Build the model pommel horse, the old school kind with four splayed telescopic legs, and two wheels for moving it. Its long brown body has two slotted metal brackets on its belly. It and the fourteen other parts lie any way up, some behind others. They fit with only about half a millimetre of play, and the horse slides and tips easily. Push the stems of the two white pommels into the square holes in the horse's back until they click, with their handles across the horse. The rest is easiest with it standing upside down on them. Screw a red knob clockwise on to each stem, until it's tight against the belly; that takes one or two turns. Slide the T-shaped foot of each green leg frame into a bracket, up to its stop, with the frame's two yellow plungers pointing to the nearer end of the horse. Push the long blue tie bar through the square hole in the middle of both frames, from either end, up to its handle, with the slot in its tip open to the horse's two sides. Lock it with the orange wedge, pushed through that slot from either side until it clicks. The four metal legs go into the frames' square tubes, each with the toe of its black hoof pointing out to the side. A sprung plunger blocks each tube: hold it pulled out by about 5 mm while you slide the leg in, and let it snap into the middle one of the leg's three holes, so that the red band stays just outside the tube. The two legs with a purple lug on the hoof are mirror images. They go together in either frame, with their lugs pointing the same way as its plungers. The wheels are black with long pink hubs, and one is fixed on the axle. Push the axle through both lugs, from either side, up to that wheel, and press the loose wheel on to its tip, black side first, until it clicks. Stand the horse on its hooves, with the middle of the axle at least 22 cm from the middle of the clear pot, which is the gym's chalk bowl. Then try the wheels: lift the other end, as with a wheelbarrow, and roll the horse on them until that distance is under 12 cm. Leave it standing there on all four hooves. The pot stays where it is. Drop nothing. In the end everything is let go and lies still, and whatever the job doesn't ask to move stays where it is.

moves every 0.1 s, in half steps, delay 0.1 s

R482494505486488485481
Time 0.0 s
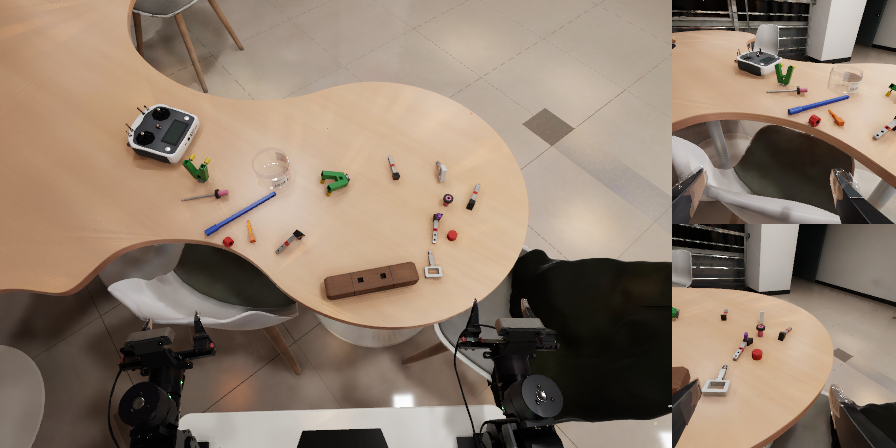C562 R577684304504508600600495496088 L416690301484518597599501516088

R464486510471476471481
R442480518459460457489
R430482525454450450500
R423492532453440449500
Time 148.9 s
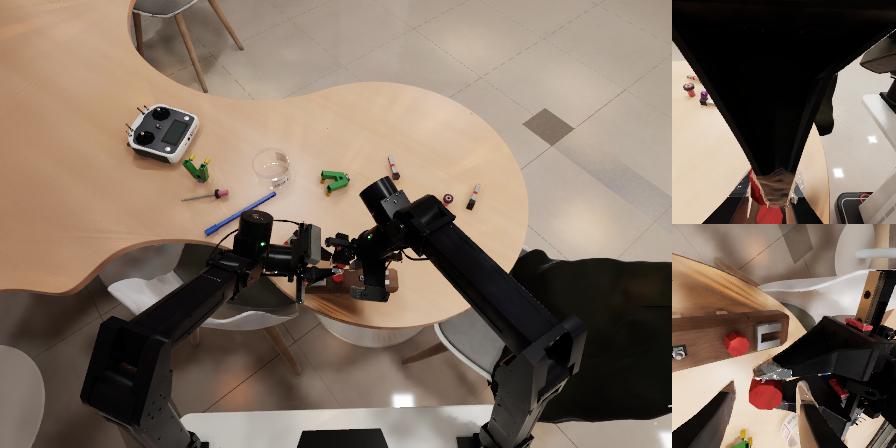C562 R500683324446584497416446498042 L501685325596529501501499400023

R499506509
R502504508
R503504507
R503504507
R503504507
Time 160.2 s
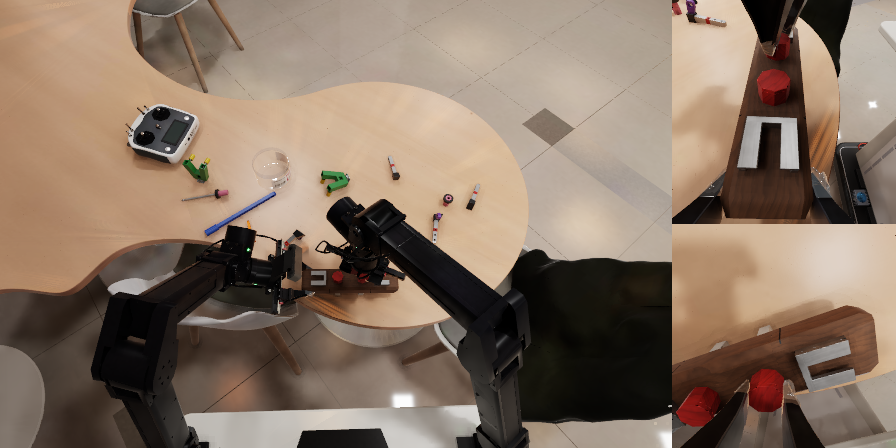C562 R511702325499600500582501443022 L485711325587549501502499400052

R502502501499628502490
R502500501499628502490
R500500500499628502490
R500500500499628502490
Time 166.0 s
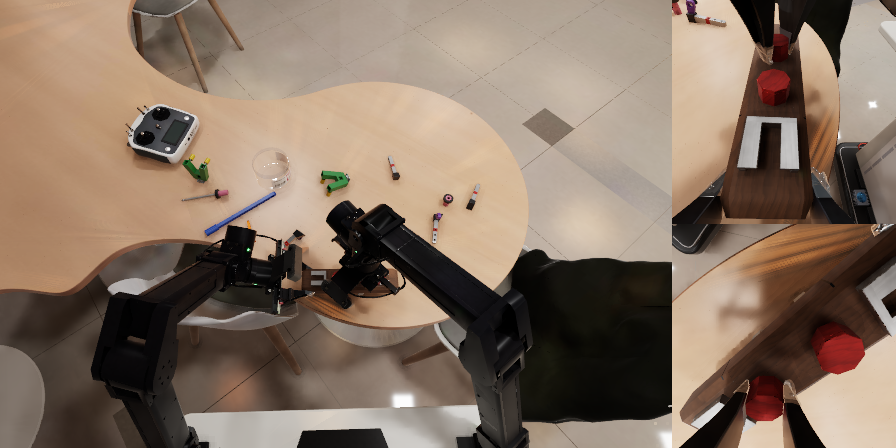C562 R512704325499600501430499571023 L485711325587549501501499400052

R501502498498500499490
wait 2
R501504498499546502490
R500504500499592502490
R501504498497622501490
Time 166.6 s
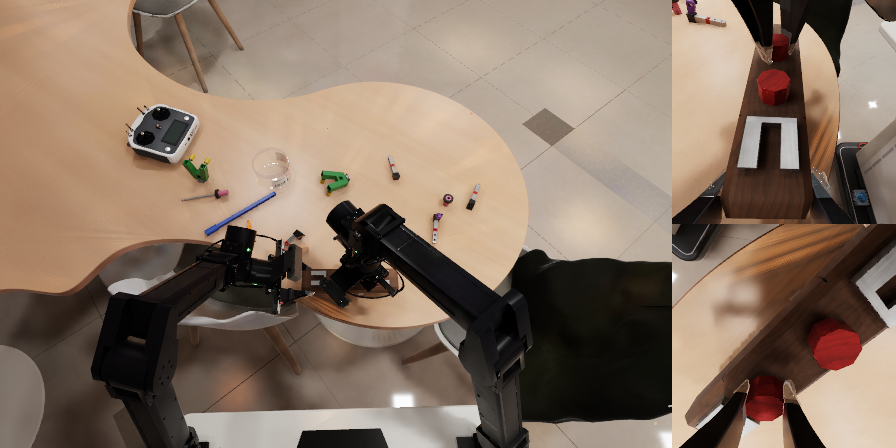C562 R512704325499600501449499586023 L485711325587549501502499400052

R503504499497630501490
R503504499497632501490
R503504499497632501490
R503504499497632501490
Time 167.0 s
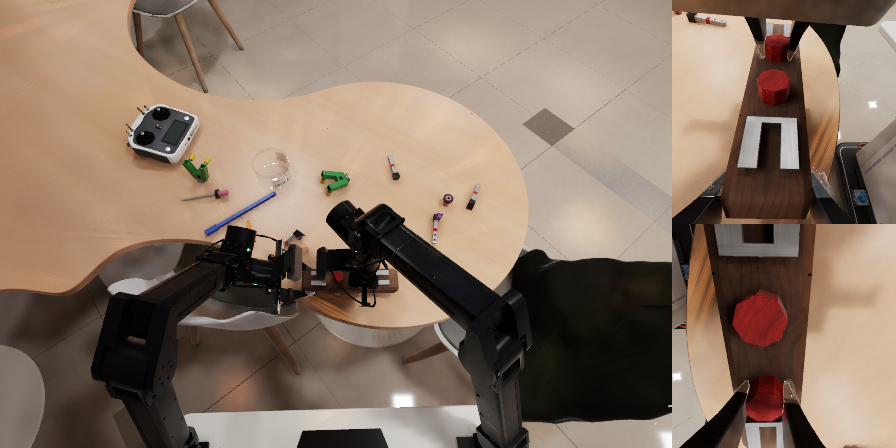C562 R512704325499600501515499599022 L485711325587549501502499400052

R503504499496632499490
R503504499496632499490
R503504499497632501490
R503504499497634501490
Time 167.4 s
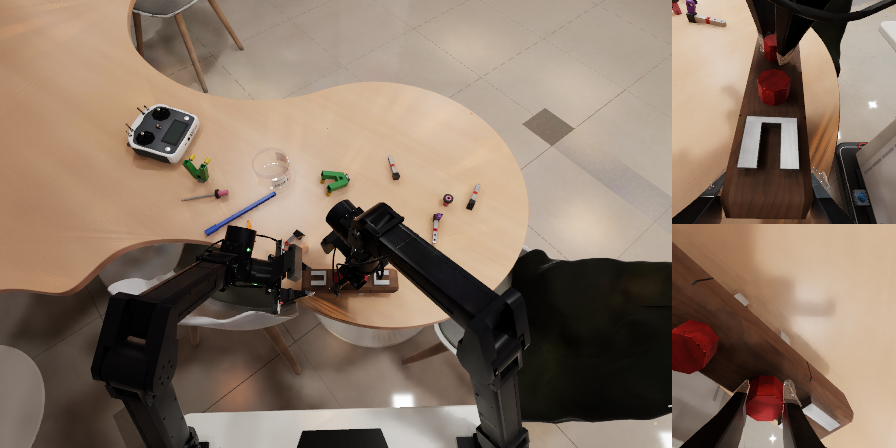C562 R512704325499600501587500550022 L485711325587549501501499400052

R502504501496634502490
R503502499496634502490
R500502500496634502490
R500502500498636503490
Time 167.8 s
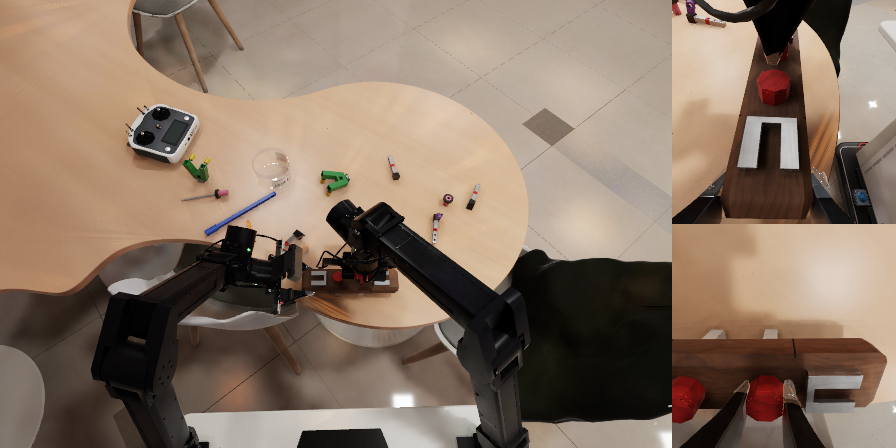C562 R512704325500600500597500475022 L485710325587549500501499400052

R500502500498640503490
R499502502499596502488
R501502503499548502488
R501502503500518500488
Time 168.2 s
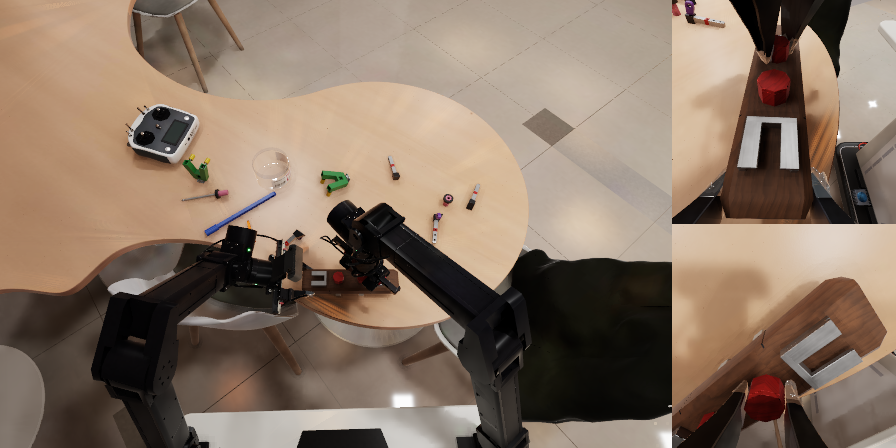C562 R511704325499600500568501427024 L485710325587549500501499400052

R501502503500510500490
R501502503500508500490
R503502502500506500490
hold
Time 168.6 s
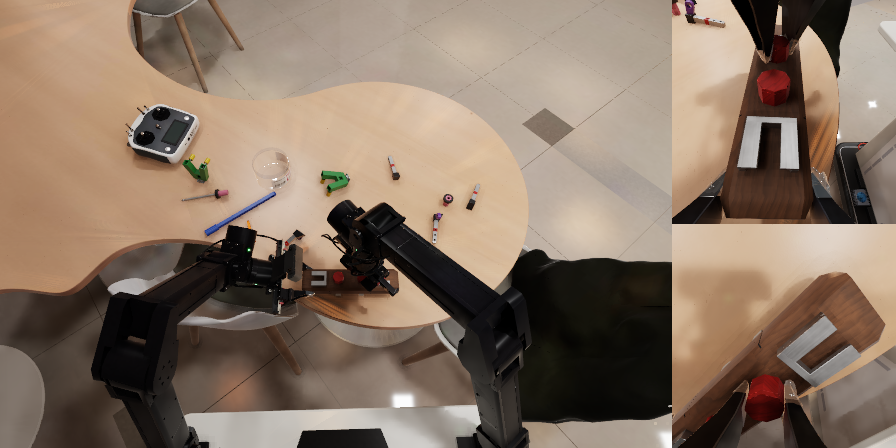C562 R511704325499600500566501424024 L485710325587549500501499400052

hold
R500500500500502500520 L500500500500500500514
R500500500500502500520 L500500500500500500514
R500500500500498500514 L500500500503500499511
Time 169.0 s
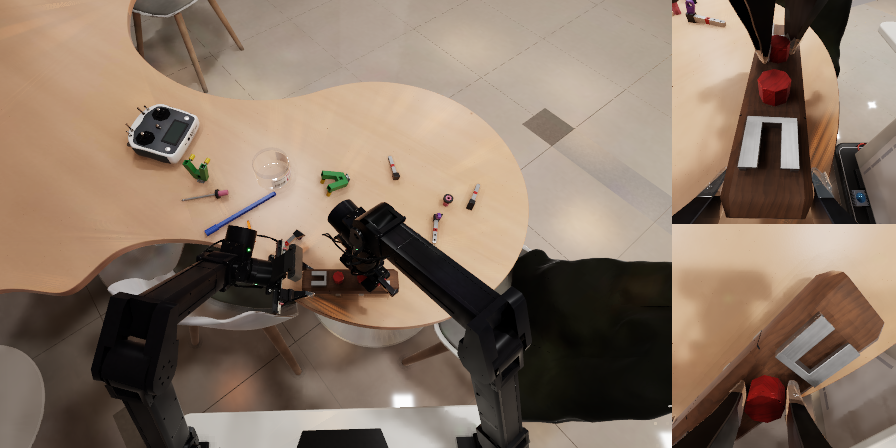C562 R512704325499600500563501422041 L485710325587549501502498400063

hold
hold
L502496501
hold
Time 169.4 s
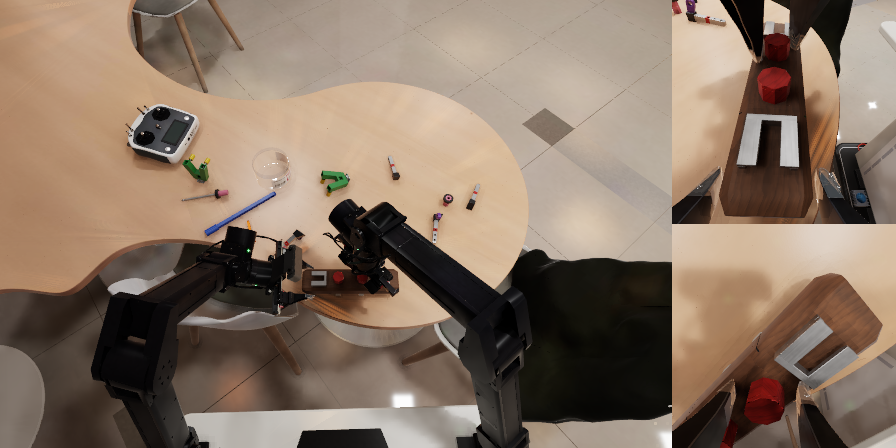C562 R512704325499600500564501423042 L485711324587549501502498400065

L474484502
L450472502
L434472518499494504500
L439482529500490507500
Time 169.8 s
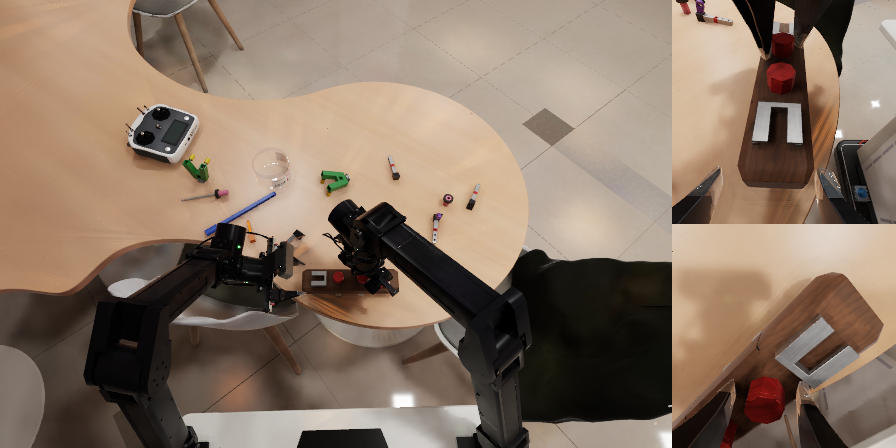C562 R512704325499600500564501423042 L477707327586550503504499400065

R505472503501494503500 L439502565502476516500
R511444505502488504500 L432520596503464521500
R538438516510464514500 L427526615504456522500
R561444520517440521500 L423524617504452519500
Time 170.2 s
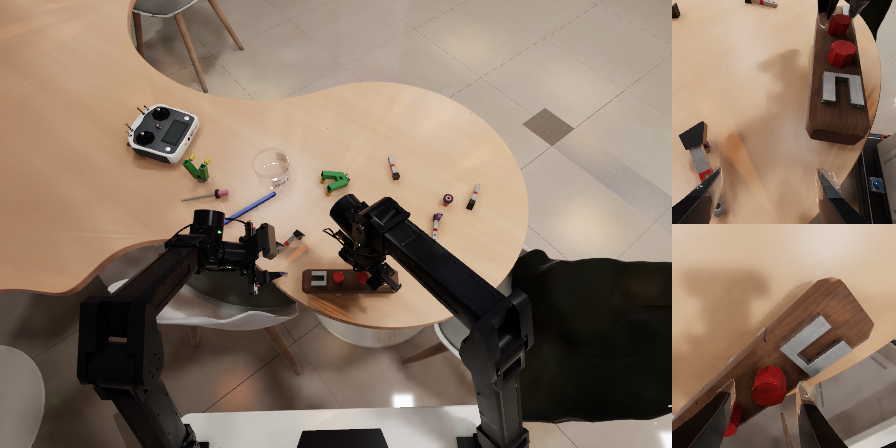C562 R514698326495600501571504430042 L465708342578559521523504403065

R571452527528426524500 L420514615506448516500
R570458526534420521500 L416510612507448514500
R564458519542416516500 L410502611509446511500
R566460516547418513500 L407496608509444508500
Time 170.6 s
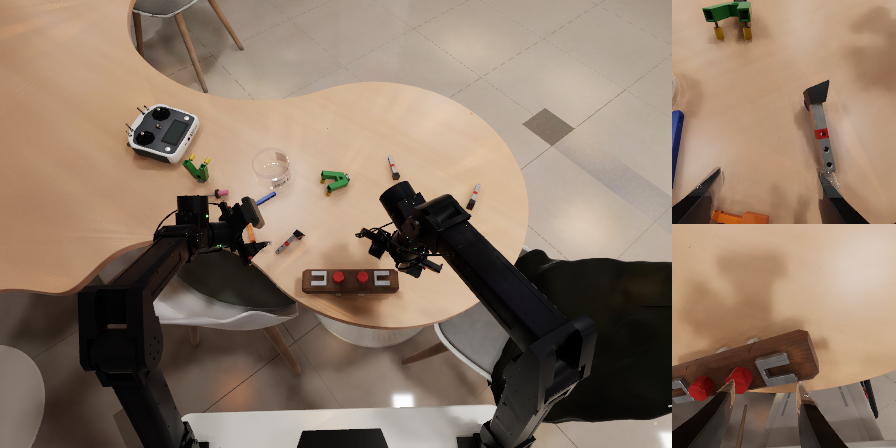C562 R529690329479597513593524471042 L450710363561564546551512415065

R565460511554418506500 L396488606511442505500
R565462508559420502500 L390482604515440503500
R560464504561424496500 L383474597517438500500
R557468502560428490500 L381468593521438497500
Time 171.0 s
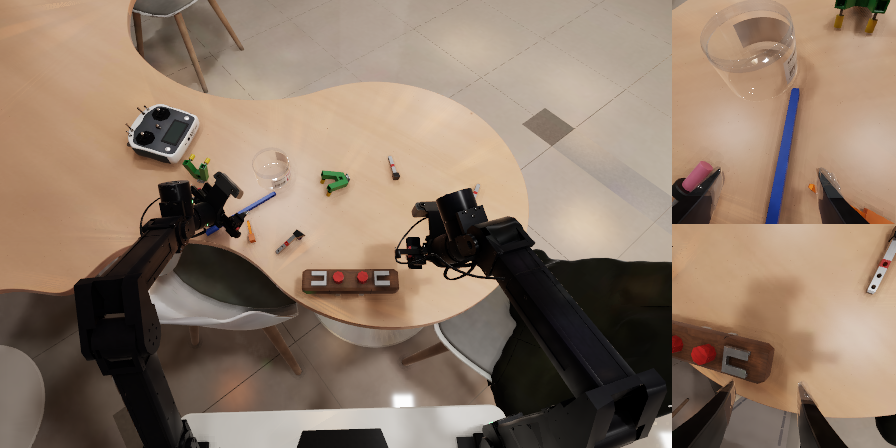C562 R543685329468590531594525524042 L431708382538561569578519440065

R543474500552442487500 L390464580521444495500
R534476499547452488500 L399464567522450493500
R523480499536464490500 L422470546518462495500
R517484500530472491500 L438476535515470496500
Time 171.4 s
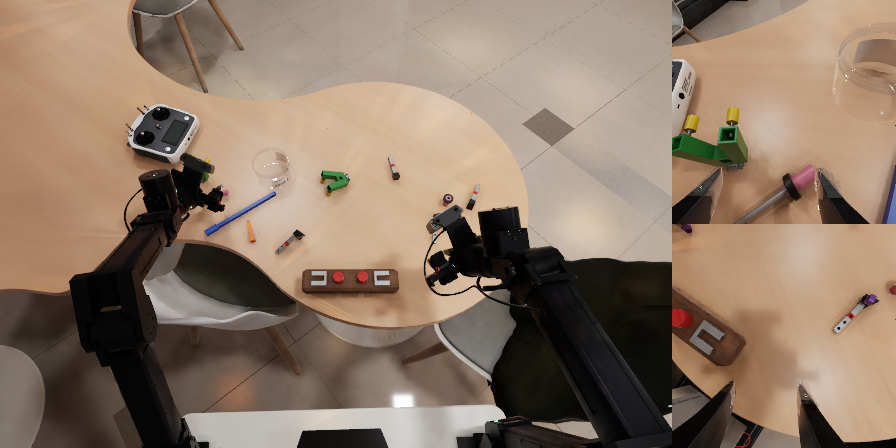C562 R551682327464582544583507556042 L413702394516551584592522469065

R506488502519482496500 L467484521509482497500
R499490504510492500500 L482492512506490499500
R497492505505496503500 L493496507
R497494505 L494496505
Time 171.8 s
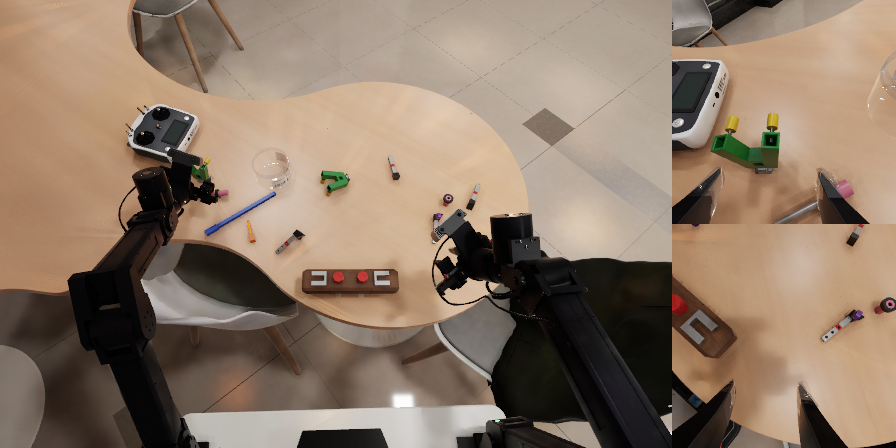C562 R553681327463580546579501562042 L409701396511549587595521476065

R497494505 L495496507
R498494503 L495496507
R498496503 L497498505
R499496502
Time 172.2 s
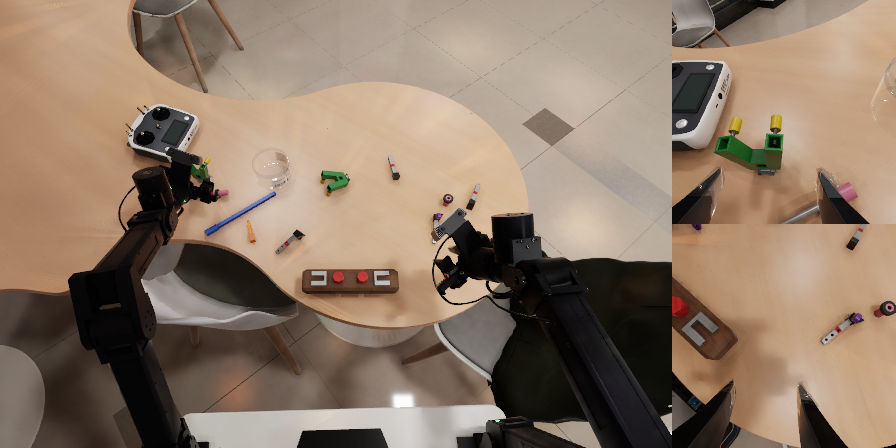C562 R552681328462579547578501562042 L408700397510548587595522477065

hold
hold
hold
L500500500500500500469
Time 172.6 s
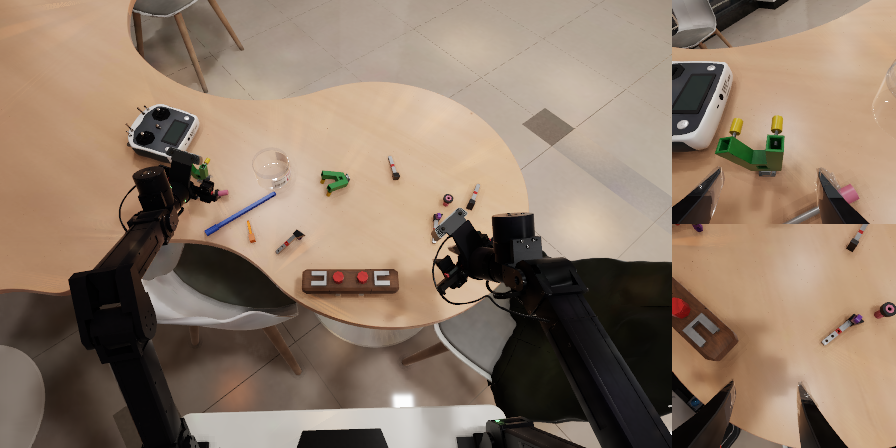C562 R552681328461579547578501562042 L408700397510548587595522477065

L500500500500500500469
L500500500500500500480
hold
hold
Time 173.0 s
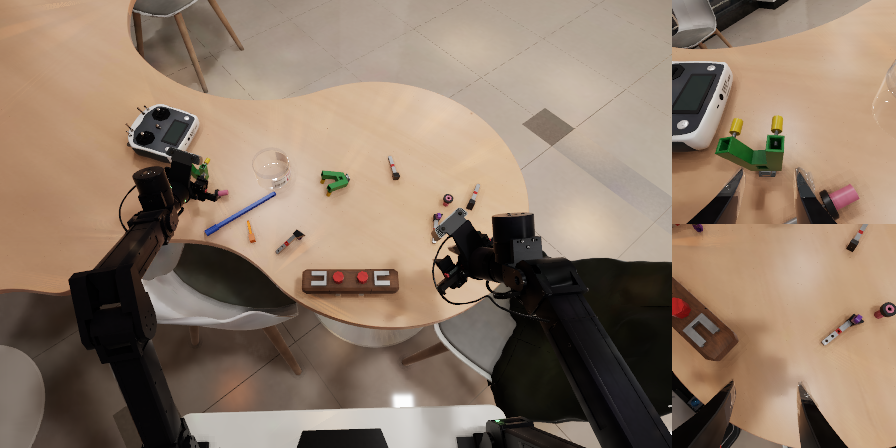C562 R552681328461579547578501562042 L408700397510548587595522477035

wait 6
L504510519500502500500
L507522539500504500500
L507530539
L510530531497504498500
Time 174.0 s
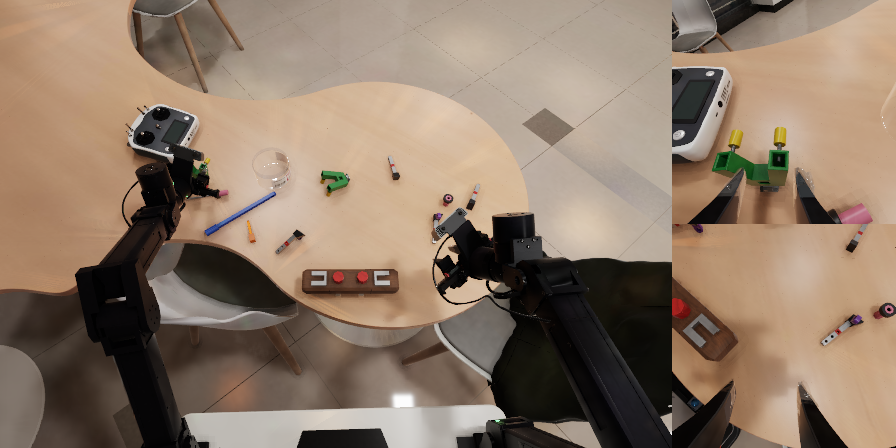C562 R552680328461579547578501562042 L409703403511547588594523476034

L509520523
L506514516498504499500
L504508508
L504504501
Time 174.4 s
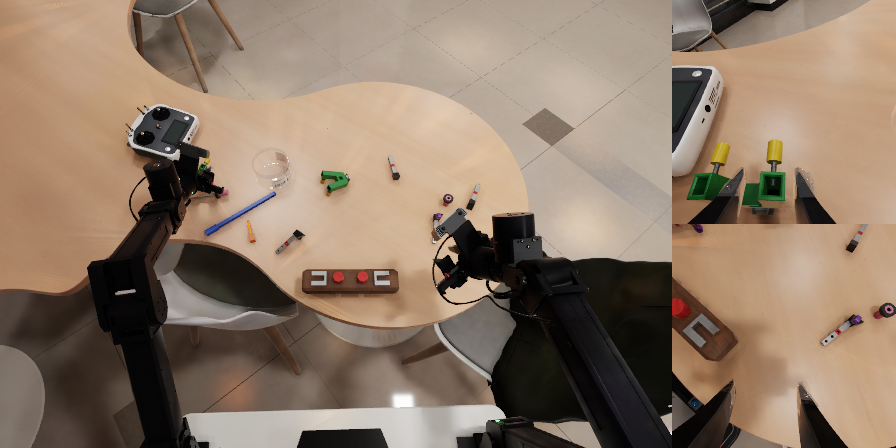C562 R552680328461579547578501562042 L409706406512547587594522475034

L502502497
L502502497
L502502497
L502502497
hold
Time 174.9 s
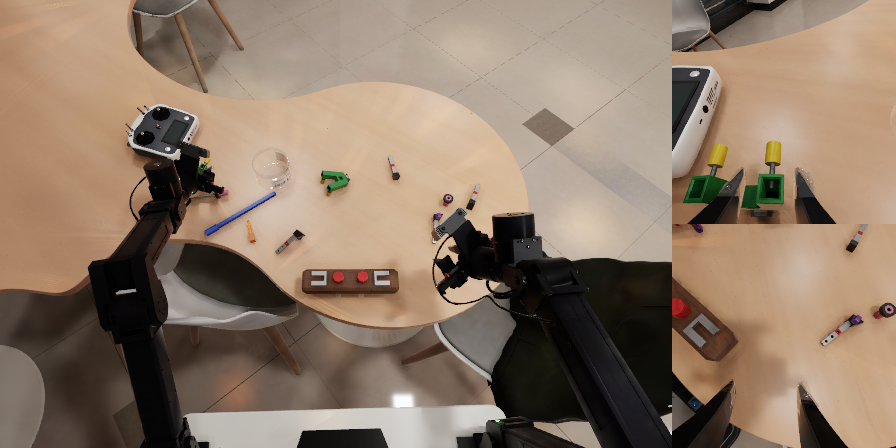C562 R552680328461579547578501562042 L410706407513547587594522474034

hold
hold
hold
L500500500500500500473
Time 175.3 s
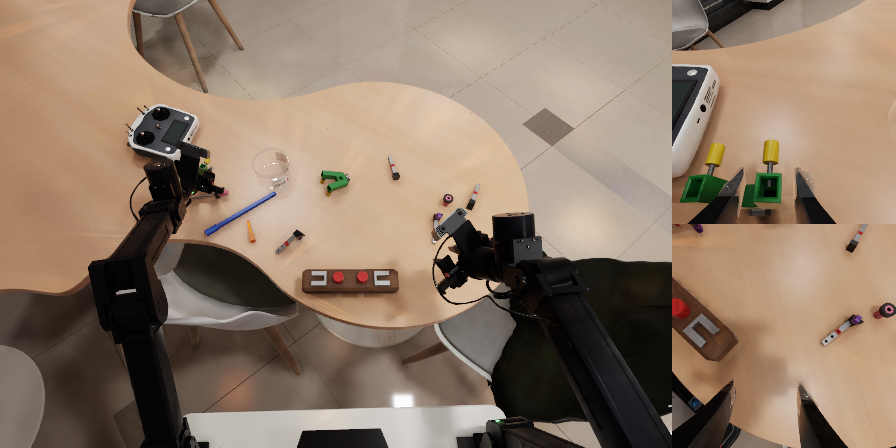C562 R552680328461579547578501562042 L410706406513548587594521474034

L498500499500500500473
L500500500500500500485
L498500499500500500492
L498500499500500500492
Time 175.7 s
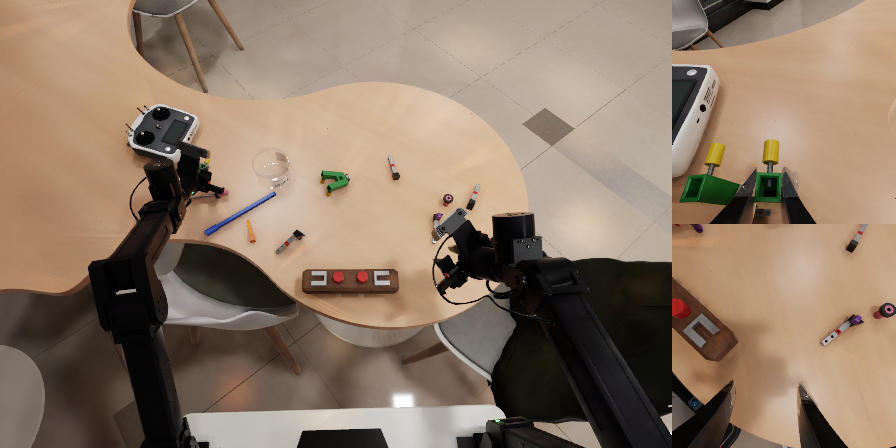C562 R552680328461579547578501562042 L410706406513548587594521474016

L500500500500500500492
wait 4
R500500500500500500489 L500462486
R500500500500500500489 L502424472
R500500500500500500493 L547408477505516503490
L592414485512532508490
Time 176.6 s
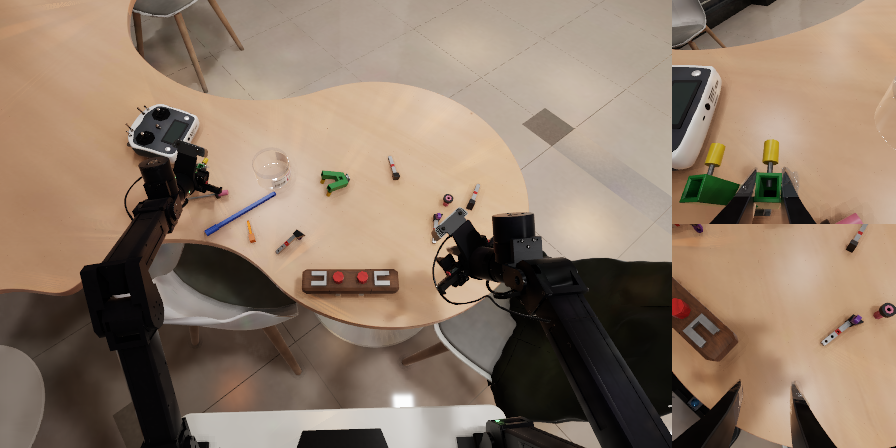C562 R552680328461579547578501562032 L411699403514549586594521473016

L635450486510546510490
L654466484509554511490
L638464482512550511490
L623462480513546509490
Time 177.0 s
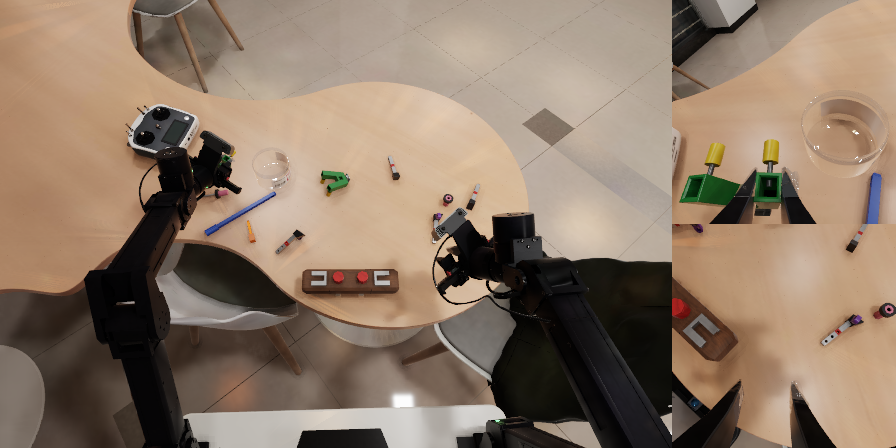C562 R552680328461579547578501562032 L437690399537545581580529447016

L616458475516544508490
L618460472517544507490
L628458461520548506490
L635460454522552507490
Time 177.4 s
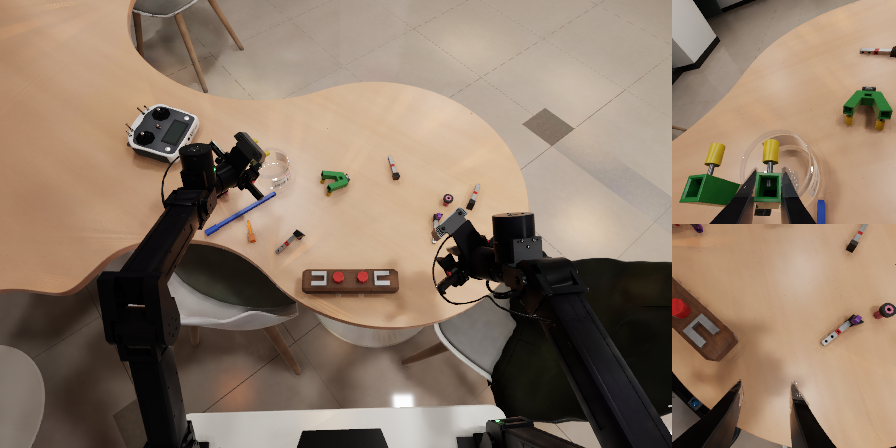C562 R552680328461579547578501562032 L459684394556541572562537431016

L640468448523554506490
L639476442524554504490
L635490437523554501490
L633498433524554500490
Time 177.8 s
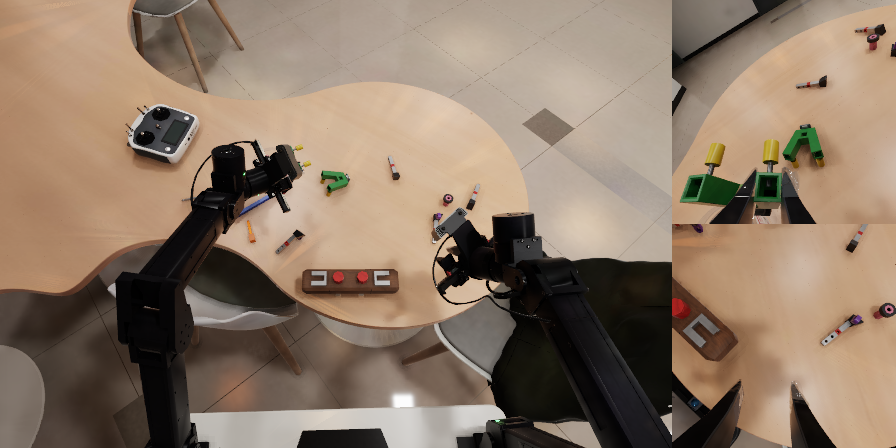C562 R552680328461579547578501562032 L484681383576536554535548419016

R503470495503492495500 L627502427527552496490
R507438493505482489500 L626512421525552495490
R475438536515458481500 L622514414525552495490
R443458577524438475500 L615512409526552494490
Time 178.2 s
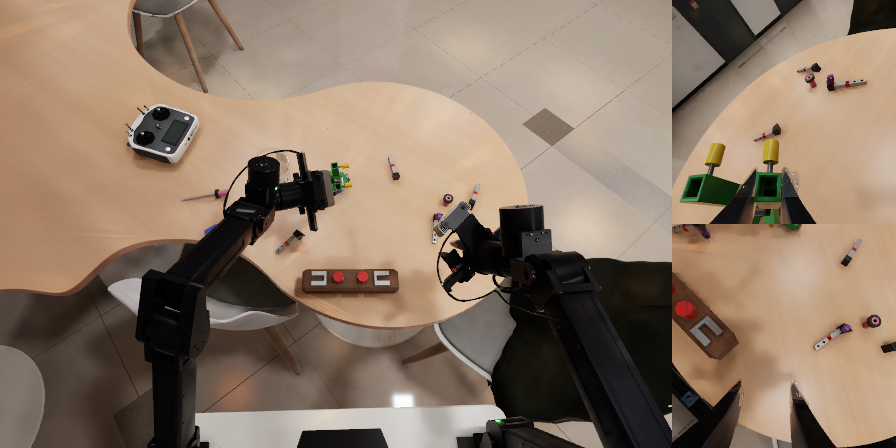C562 R552670330461578548571492570032 L507683368591528532510559420016

R418490599528428473500 L598510412524548492490
R411500602530430474500 L584510419522542493490
R419518587525444481500 L560506437516532494490
R432532572521458487500 L544506450513524495490
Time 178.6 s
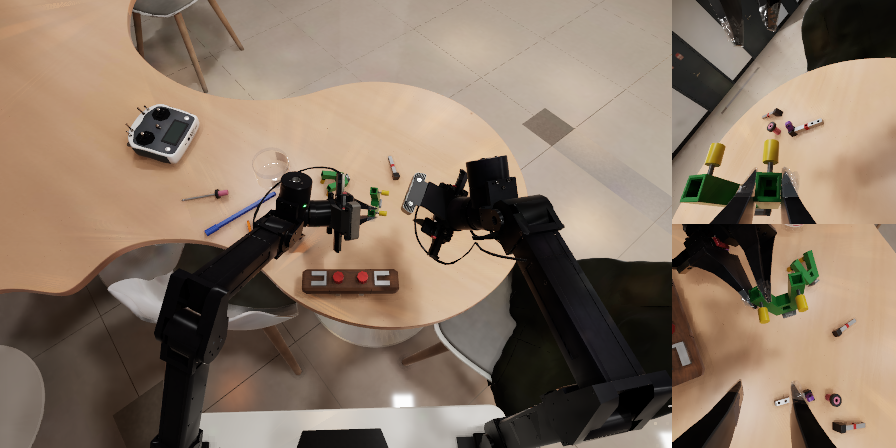C562 R536670350453577543533471590032 L523685353597522510492569428016

R455536549512480493500 L524504472508514496490
R469536535506494499500 L510504490504508498490
R485520519 L503502495
R496510509
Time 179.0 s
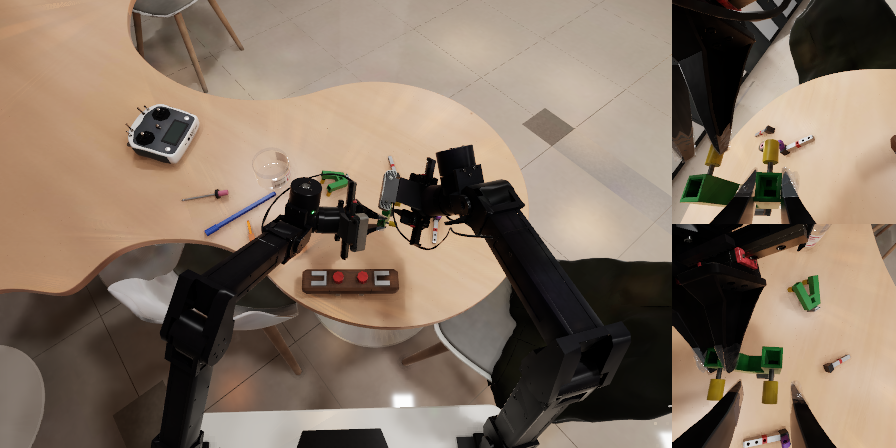C562 R530675356450576542524465591032 L526685350598521506489571430016

R501506503
R502506501
R500506500
R500506500
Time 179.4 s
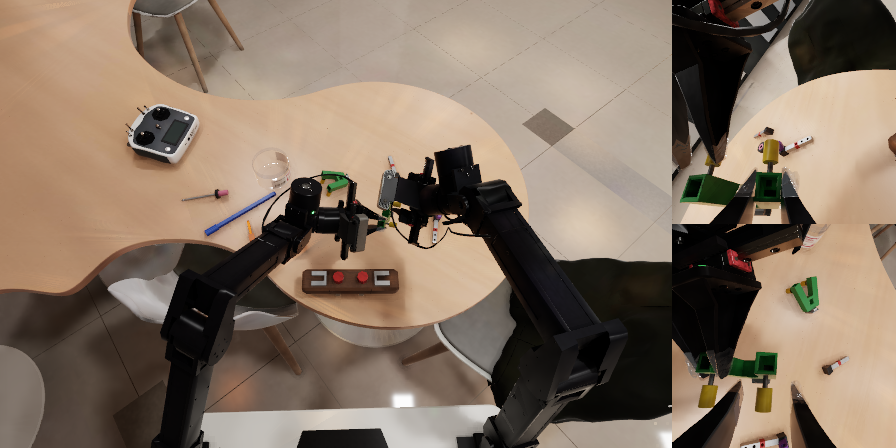C562 R529676357451576542524465591032 L526686349598521505489571430016

hold
hold
hold
hold
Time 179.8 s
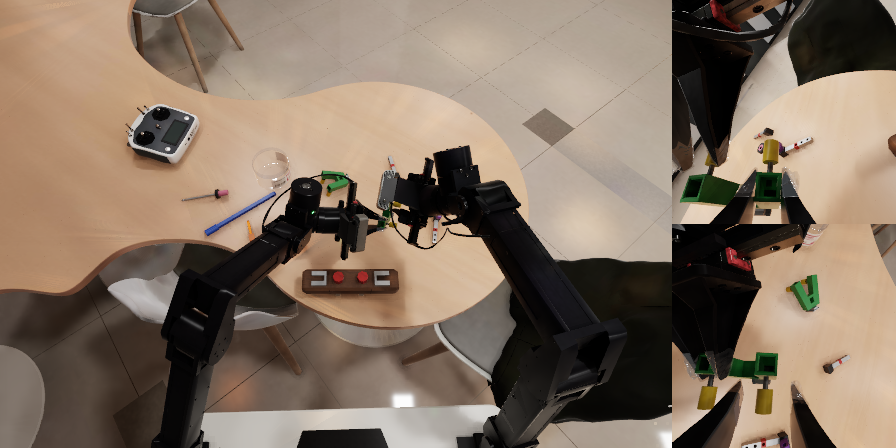C562 R529676357451576543525465590032 L526686349598520505489571431016

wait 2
R492516509
R483530515
R479534517
R481526514
R487516513
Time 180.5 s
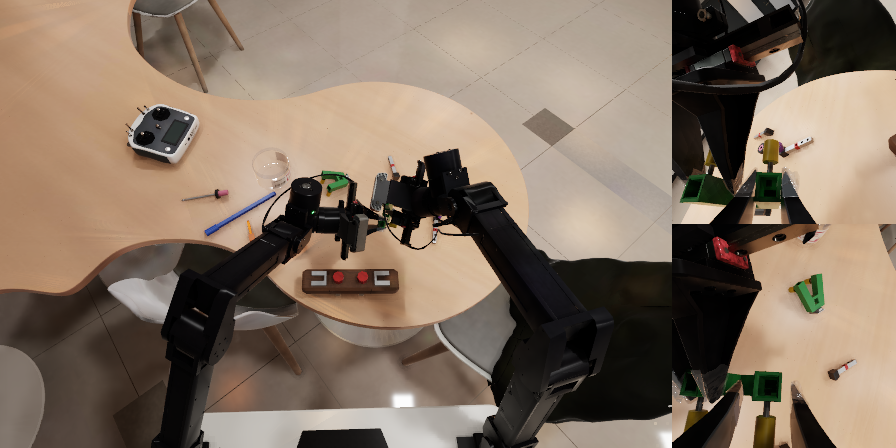C562 R526681359451576542525466591032 L526686349598520505489571431016

R492514509499500502500
R497508505
hold
R499494502
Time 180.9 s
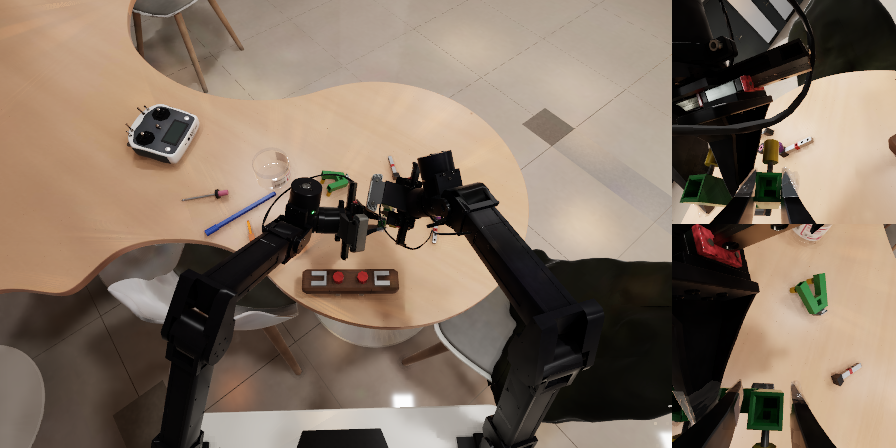C562 R525684360451577542525467591032 L526686349598520505489571431016

R499494502
hold
hold
hold
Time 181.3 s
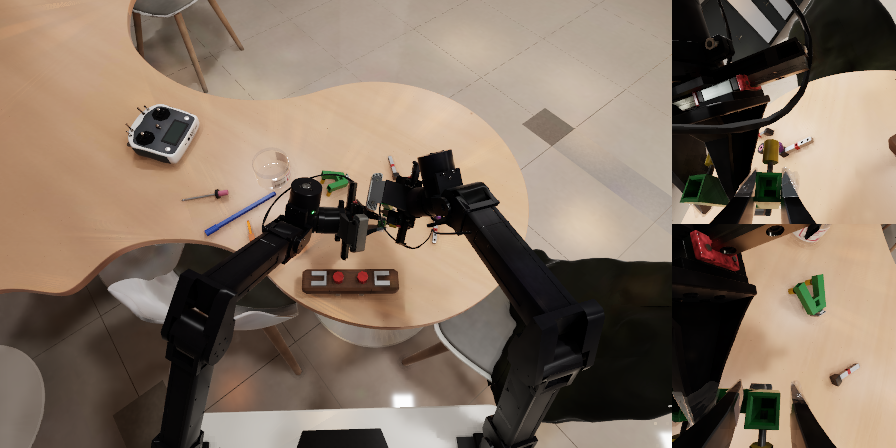C562 R525683361451576542525466591032 L526686349598520505489571431016

hold
hold
hold
R500502500500500500475
R500502500500500500475
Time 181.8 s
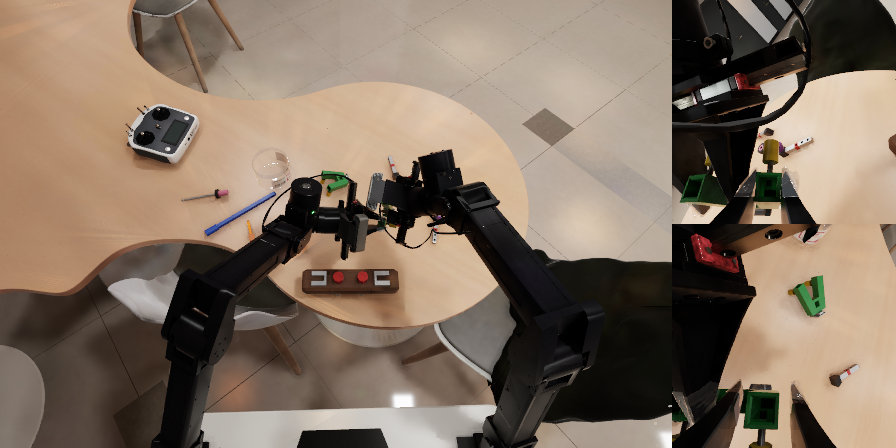C562 R525683361451576542525466591020 L526686349598520505489571431016

R500502500500500500487
R498500499500500500492
R498500499500500500492
R498500499500500500492
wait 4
L500500500500500500522
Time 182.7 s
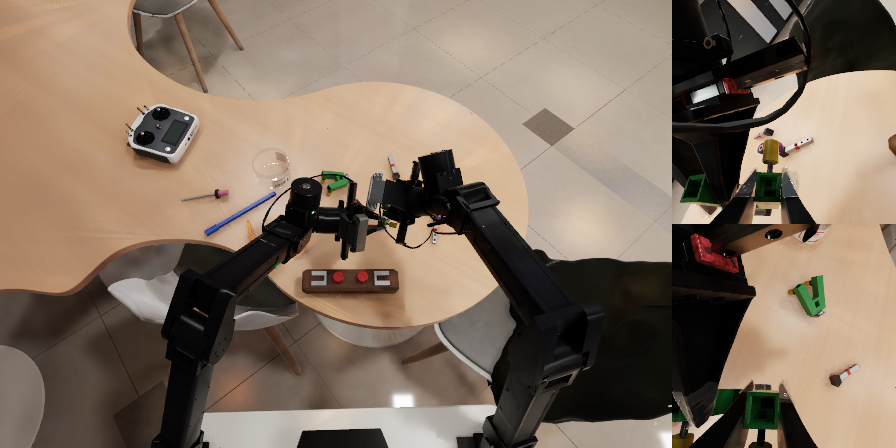C562 R525683361451576542525466591016 L526686349598520505489571431016

L500500500500500500522
L499500502500500500516
hold
hold
